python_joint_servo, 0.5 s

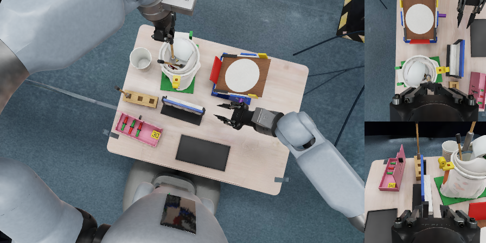R joints -6 28 -47 109 37 -24 -39, 384 -67 221, 7 67 -74, 100 -9 1, 34. L joints -79 -71 121 -83 -73 21 62, 520 134 433, 1 -14 -99, -100 0 -1, 13. Camera 273 36 1138, 4 1 -100, 26 -97 0
right.servo_j([-0.112, 0.487, -0.819, 1.910, 0.652, -0.415, -0.684])
right.gripper.move(0.034)
left.servo_j([-1.382, -1.237, 2.117, -1.450, -1.277, 0.374, 1.080])
left.gripper.move(0.013)

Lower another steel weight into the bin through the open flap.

left.servo_j([-1.345, -1.264, 2.096, -1.461, -1.303, 0.398, 1.027])
left.gripper.move(0.000)
